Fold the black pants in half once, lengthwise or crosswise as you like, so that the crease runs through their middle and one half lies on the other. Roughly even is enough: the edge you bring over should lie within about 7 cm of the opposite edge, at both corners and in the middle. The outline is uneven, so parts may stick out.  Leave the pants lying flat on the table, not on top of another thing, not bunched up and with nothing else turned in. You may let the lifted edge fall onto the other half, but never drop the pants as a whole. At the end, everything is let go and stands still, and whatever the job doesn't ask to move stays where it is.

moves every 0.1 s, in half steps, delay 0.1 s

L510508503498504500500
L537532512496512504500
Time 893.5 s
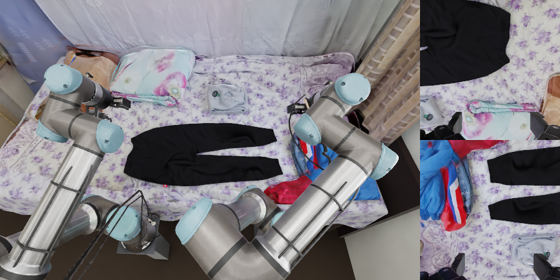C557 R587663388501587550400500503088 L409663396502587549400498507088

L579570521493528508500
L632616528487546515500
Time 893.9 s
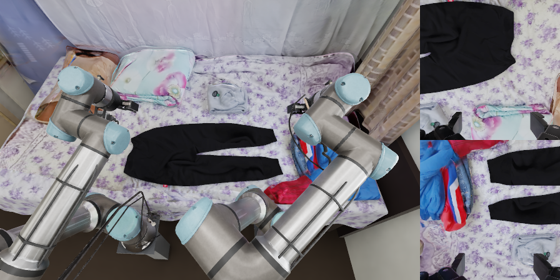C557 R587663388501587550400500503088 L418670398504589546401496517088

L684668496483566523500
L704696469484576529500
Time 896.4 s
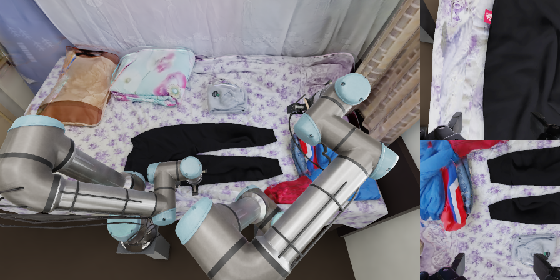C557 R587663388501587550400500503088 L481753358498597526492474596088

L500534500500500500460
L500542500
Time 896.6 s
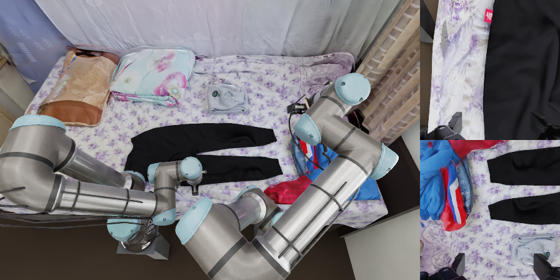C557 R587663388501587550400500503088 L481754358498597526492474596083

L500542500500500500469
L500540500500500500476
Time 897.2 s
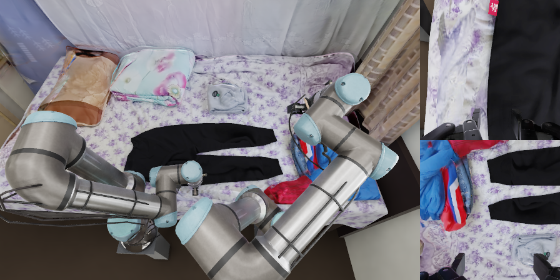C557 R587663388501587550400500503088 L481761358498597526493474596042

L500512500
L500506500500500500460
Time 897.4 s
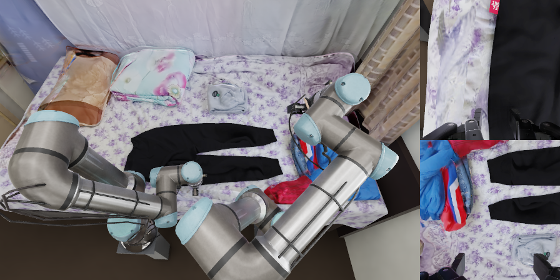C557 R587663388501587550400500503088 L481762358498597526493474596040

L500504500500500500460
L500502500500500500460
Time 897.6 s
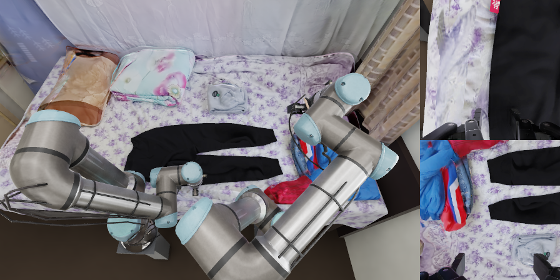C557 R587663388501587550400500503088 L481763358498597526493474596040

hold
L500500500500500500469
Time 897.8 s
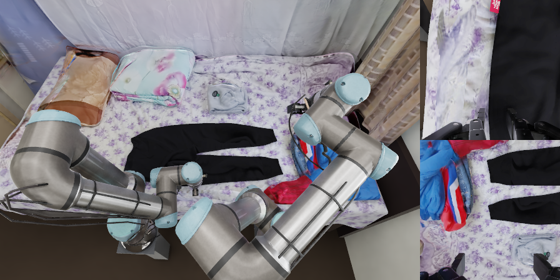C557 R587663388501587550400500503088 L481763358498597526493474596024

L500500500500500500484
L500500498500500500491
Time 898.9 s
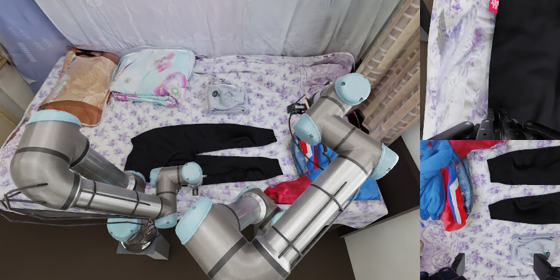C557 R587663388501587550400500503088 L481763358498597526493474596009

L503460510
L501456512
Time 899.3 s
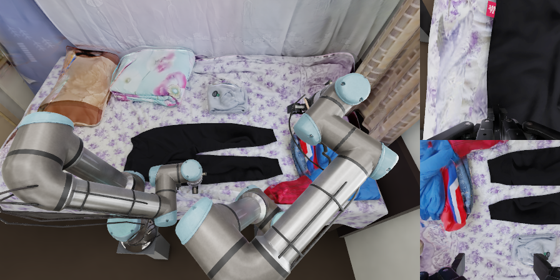C557 R587663388501587550400500503088 L481759359498597526493474596009

L501452518
L501450518
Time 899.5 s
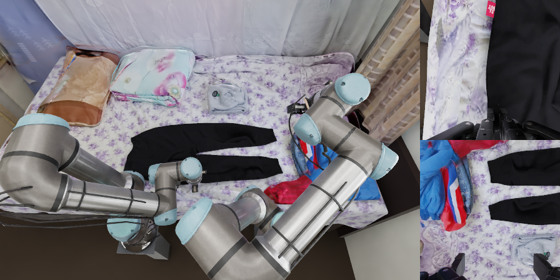C557 R587663388501587550400500503088 L481756360498597526493474596009

L501450518
L501450518
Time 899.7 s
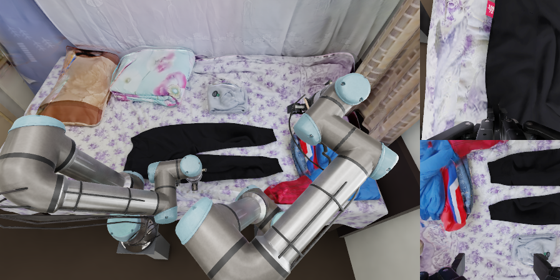C557 R587663388501587550400500503088 L481753361498597526493474596009

L503456516
L503468512
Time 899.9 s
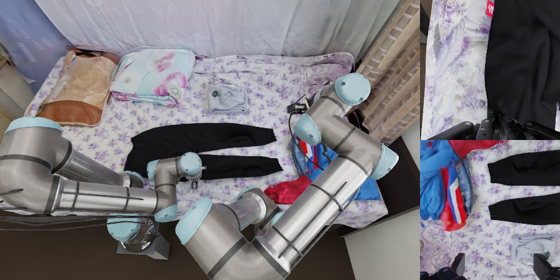C557 R587663388501587550400500503088 L481750362498597526493474596009

L503478508
L502488506
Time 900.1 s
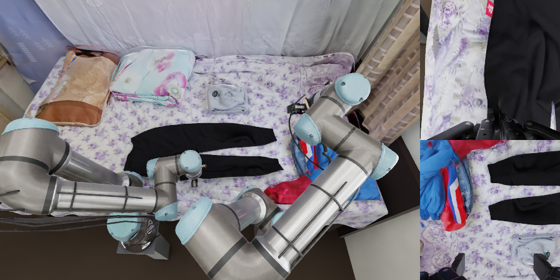C557 R587663388501587550400500503088 L481748362498597526493474596009

L502492504
L502496504
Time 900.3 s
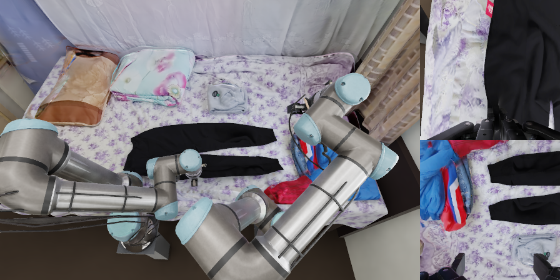C557 R587663388501587550400500503088 L481748363498597526493474596009

L502496502
L502498502
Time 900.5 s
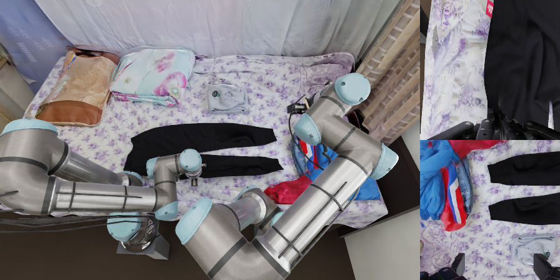C557 R587663388501587550400500503088 L481747363498597526493474596009

hold
hold
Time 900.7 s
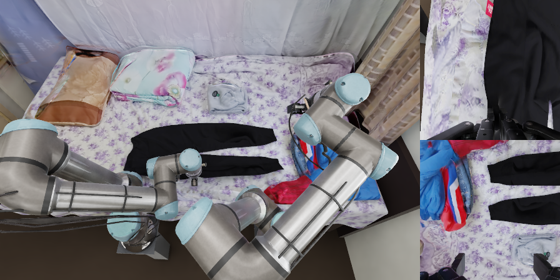C557 R587663388501587550400500503088 L481747363498597526493474596009

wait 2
L500490506496500500491
L501480512
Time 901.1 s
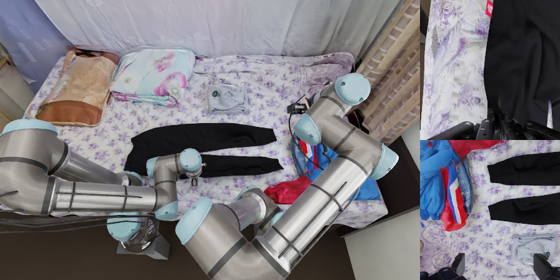C557 R587663388501587550400500503088 L481747363498597526493474596009

L499472518492500501491
L497466522490500501491
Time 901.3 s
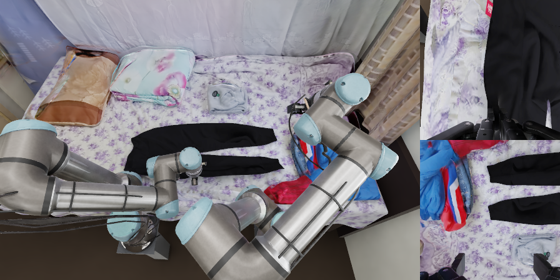C557 R587663388501587550400500503088 L481746364498597525493475596009

L498462524490500499491
L498460526490500499491
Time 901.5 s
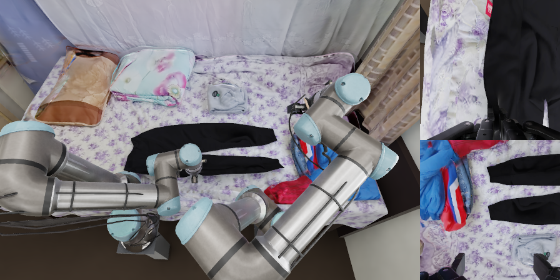C557 R587663388501587550400500503088 L481744365498597524493476597009

L498460526490500499491
L498460526490500501491
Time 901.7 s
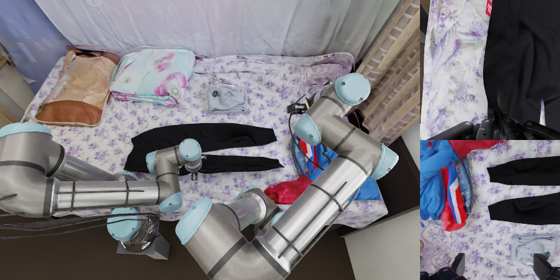C557 R587663388501587550400500503088 L481741367499598521492478597009

L497470520492500501491
L497470522492500501491
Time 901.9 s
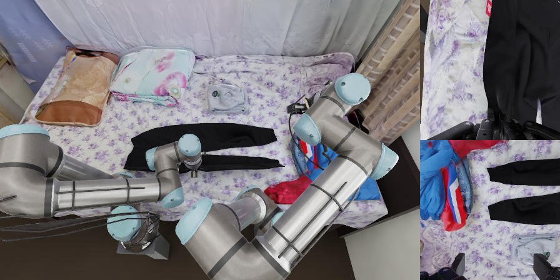C557 R587663388501587550400500503088 L481739368499598520492480598009

L496472524492502501491
L496470528490502501491
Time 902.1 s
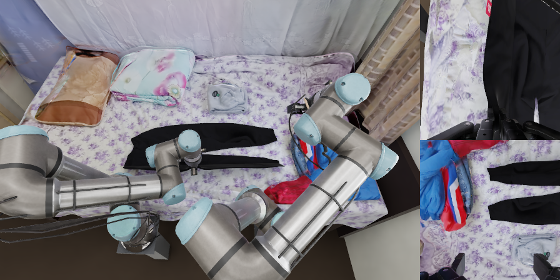C557 R587663388501587550400500503088 L481737369499598518493482598009

L496470530490502501491
L496468532490500499491
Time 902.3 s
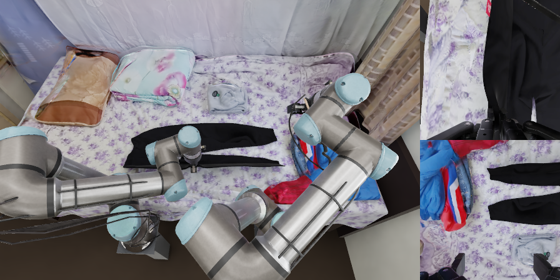C557 R587663388501587550400500503088 L481735371499599516493484598009

L496468532490500499491
L496468534490500499491
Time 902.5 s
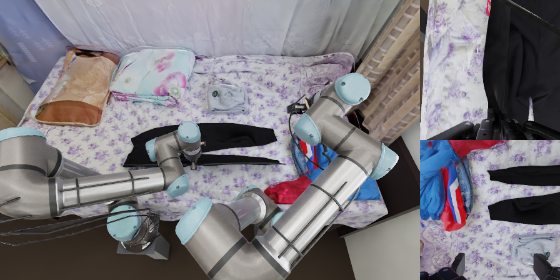C557 R587663388501587550400500503088 L481733373499599514493486599009

L498468534490500501491
L498476526492500501491
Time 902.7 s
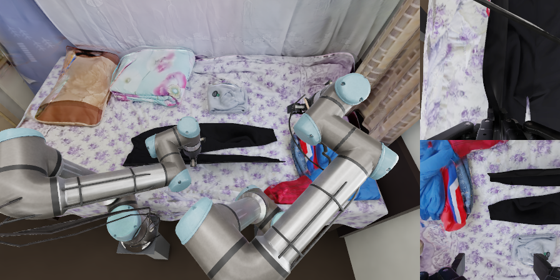C557 R587663388501587550400500503088 L481731375499599512493488599009

L498478528492500501491
L498480530490500501491
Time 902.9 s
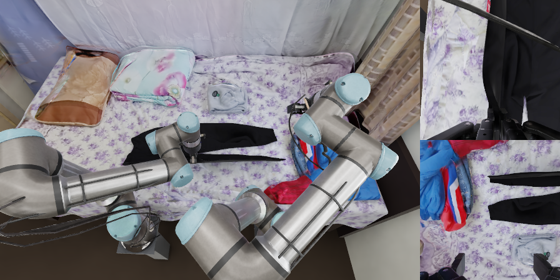C557 R587663388501587550400500503088 L481730377499599510493490599009

L496480534490502501491
L496478538490502501491
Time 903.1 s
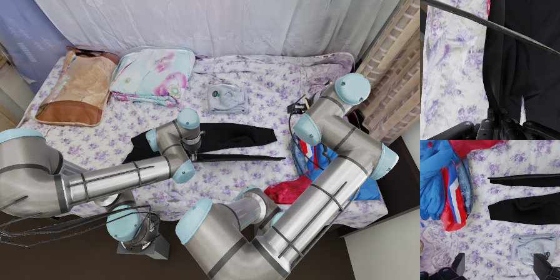C557 R587663388501587550400500503088 L481728379499600509493491599009

L497478540490502499491
L497478540490500499491
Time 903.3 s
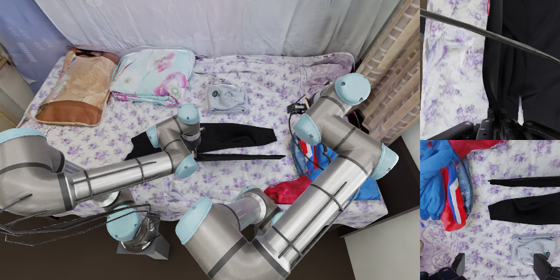C557 R587663388501587550400500503088 L480727381499600507494493600009

L497478540490500499491
L497478540490500499491
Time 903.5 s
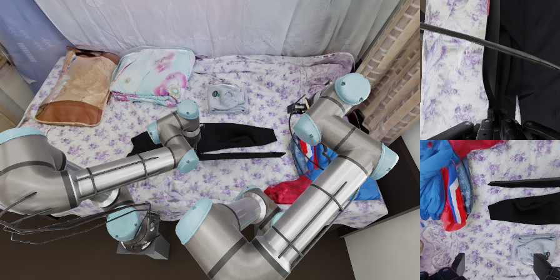C557 R587663388501587550400500503088 L480726384500600505494495600009

L498484532492500501491
L498486532492500501491
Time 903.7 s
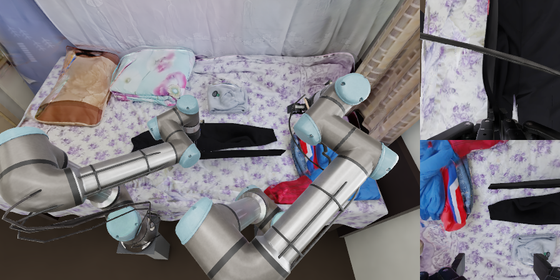C557 R587663388501587550400500503088 L480724386500600503494497600009

L498488534490500501491
L496490538490502501491
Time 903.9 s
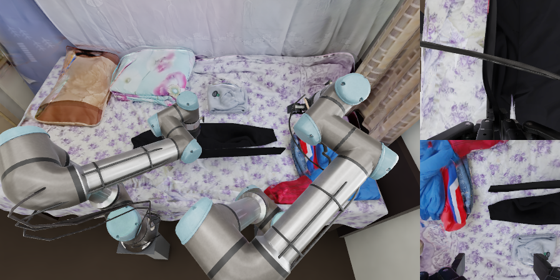C557 R587663388501587550400500503088 L480723388500600501494499600009

L497490542490502501491
L497490544490502501491
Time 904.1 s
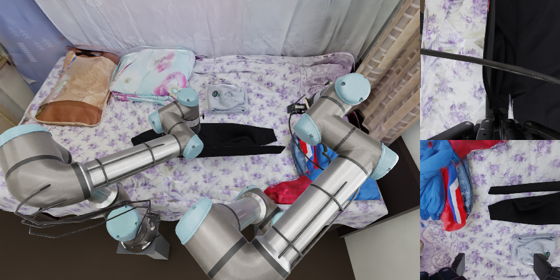C557 R587663388501587550400500503088 L480722391500600499494501600009

L497490546490500501491
L497490546488500499491
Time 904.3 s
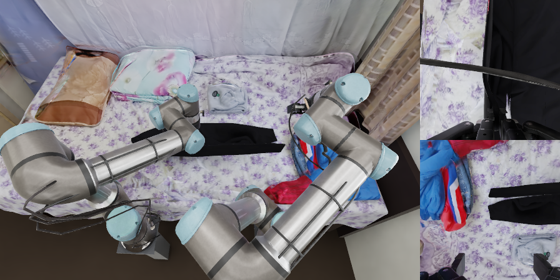C557 R587663388501587550400500503088 L480722393500600497494503600009

L497490546488500499491
L496492534492500499491
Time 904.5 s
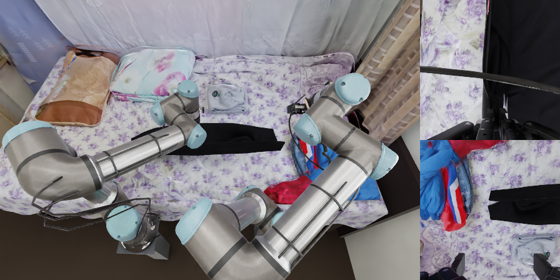C557 R587663388501587550400500503088 L480721396500600495494505600009

L496496534492500501491
L496500536492502501491
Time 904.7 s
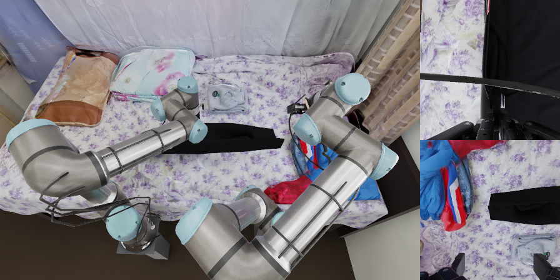C557 R587663388501587550400500503088 L480720399501600493494507600009

L497502540490502501491
L497502544490502501491
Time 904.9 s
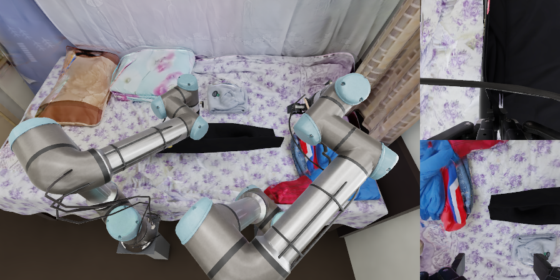C557 R587663388501587550400500503088 L479720401501600492495508600009

L497502546490500501491
L497502546490500501491
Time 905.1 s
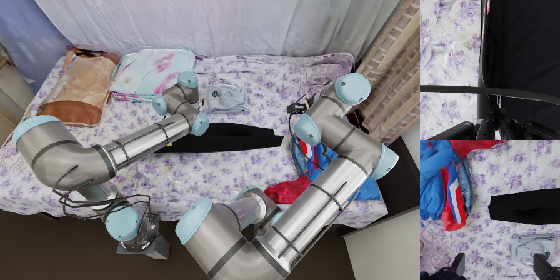C557 R587663388501587550400500503088 L479720404501599490495510599009

L497504546490500499491
L497504546488500499491
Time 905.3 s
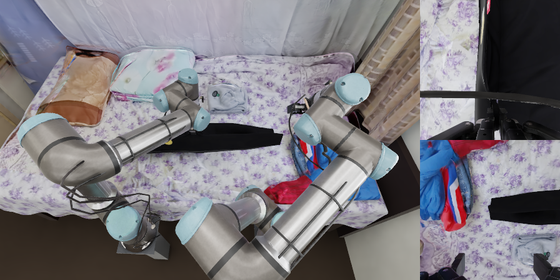C557 R587663388501587550400500503088 L479720407501599488495512599009

L496504536490500499491
L496506534490500501491
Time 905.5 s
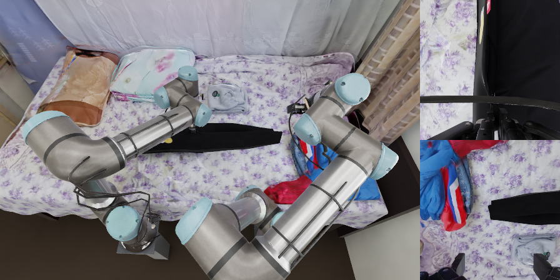C557 R587663388501587550400500503088 L479721409501599486495514599009

L496508536492502501491
L496510538490502501491
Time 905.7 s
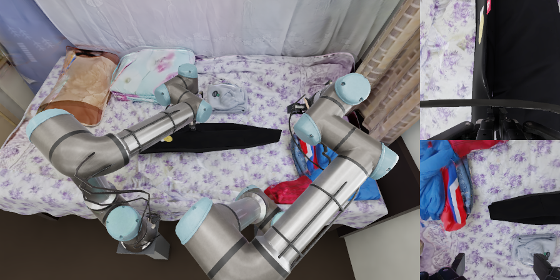C557 R587663388501587550400500503088 L479721412501599484495516599009

L497510542490502501491
L497512544490500501491
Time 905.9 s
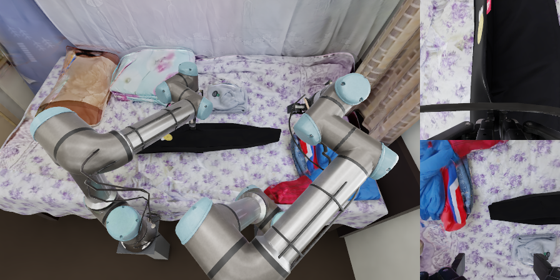C557 R587663388501587550400500503088 L479721414501598482496518598009

L497512544490500501491
L497512546490500501491
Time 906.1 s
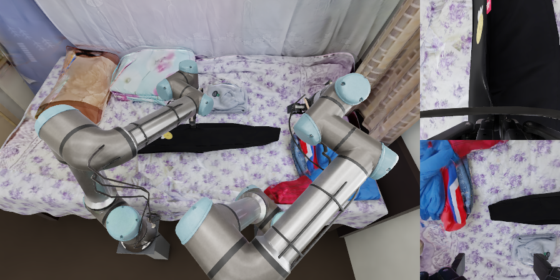C557 R587663388501587550400500503088 L479722417501598480496520598009

L497514546490500499491
L496510534490500499491
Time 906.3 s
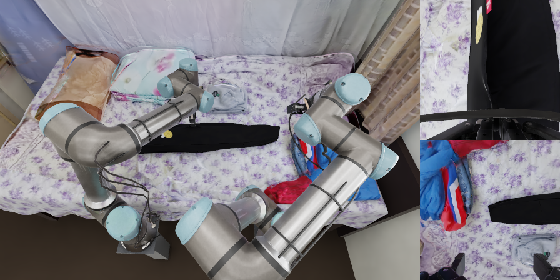C557 R587663388501587550400500503088 L478722420501598479496521598009

L496514534490500499491
L498516534490502501491
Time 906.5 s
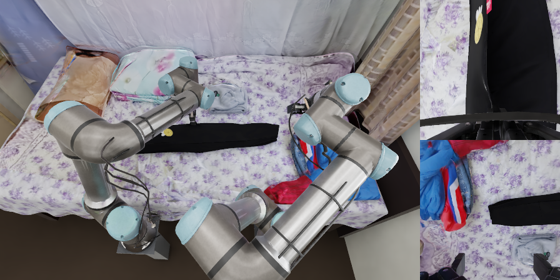C557 R587663388501587550400500503088 L478723422501597477496523597009

L498520536490502501491
L496522538490502501491
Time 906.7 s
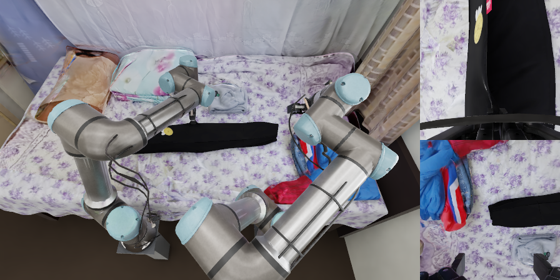C557 R587663388501587550400500503088 L478724424501597475496525597009

L498520530492500501491
L496520532492500501491
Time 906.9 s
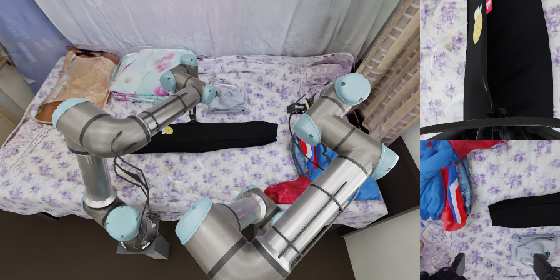C557 R587663388501587550400500503088 L478725427501596473497527596009

L496520532492500501491
L496522536490500501491
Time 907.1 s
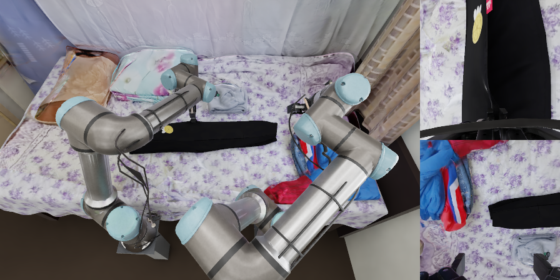C557 R587663388501587550400500503088 L478726429501596472497528596009

L496522538490500501491
L498520530492500501491
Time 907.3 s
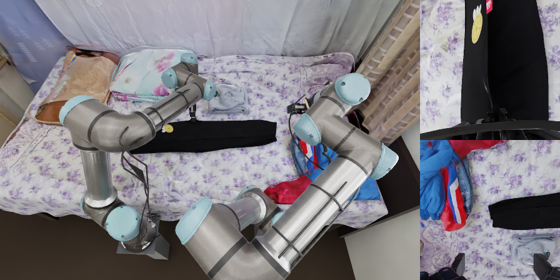C557 R587663388501587550400500503088 L478727431501595470497530595009

L498522530492500501491
L498526528490500501491
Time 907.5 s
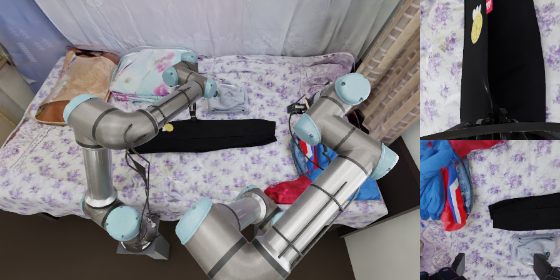C557 R587663388501587550400500503088 L478728433501595468497532595009

L498530530490502501491
L498532532490502501491
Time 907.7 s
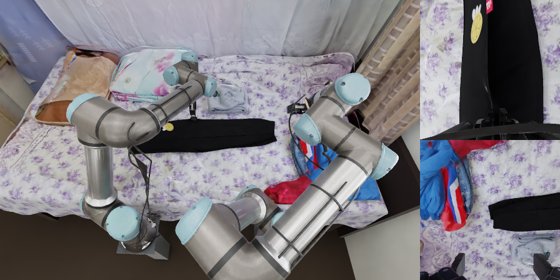C557 R587663388501587550400500503088 L478729435501594467497533594009

L498528526492500501491
L498528526492500501491
